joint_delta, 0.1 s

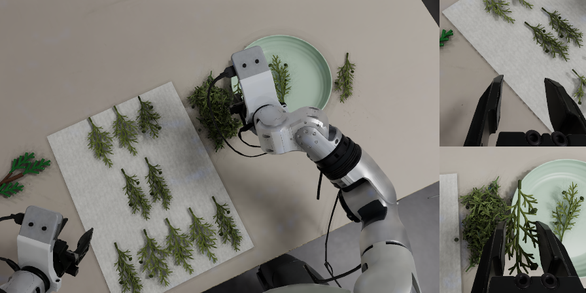R joints -48 -29 21 7 92 58 -66, 399 -118 95, 70 -4 -71, -2 -100 3, 29. L joints 6 80 4 -9 -53 33 -40, 283 230 88, 55 -49 -67, -66 -75 1, 41. Camera 89 54 926, 27 -11 -96, -36 -93 0

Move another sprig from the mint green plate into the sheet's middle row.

R491561517466517488431471 L500500500500500500500501
